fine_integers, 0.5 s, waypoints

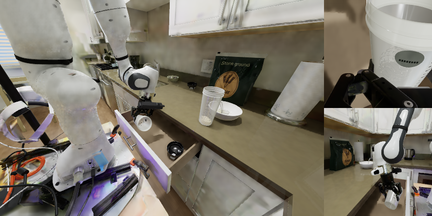R 275 95 432, -28 9 -96, -93 21 29, 75. Camera 35 -418 855, 55 66 -51, 77 -64 0
27547,9512,43212,18398,-23101,-3711,7548

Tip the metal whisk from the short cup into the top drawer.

28957,9179,40903,19006,-25050,-7077,3601
